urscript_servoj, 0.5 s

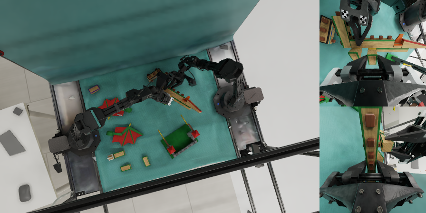R joints -53 21 32 79 71 149, 164 -97 100, -53 77 -37, 8 47 88, 31. L joints 15 23 -9 -15 50 -22, 110 -76 152, -7 -46 -88, -69 -61 38, 31. Camera -94 22 1495, 12 -4 -99, -24 -97 1
servoj([-0.9169, 0.3721, 0.5556, 1.3869, 1.2376, 2.5930]) # right
rq_move(135) # right
servoj([0.2693, 0.4018, -0.1499, -0.2609, 0.8782, -0.3902]) # left
rq_move(136) # left

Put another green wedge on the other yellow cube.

rq_move(255) # right
servoj([0.2686, 0.4013, -0.1416, -0.2586, 0.8743, -0.3888]) # left
rq_move(255) # left
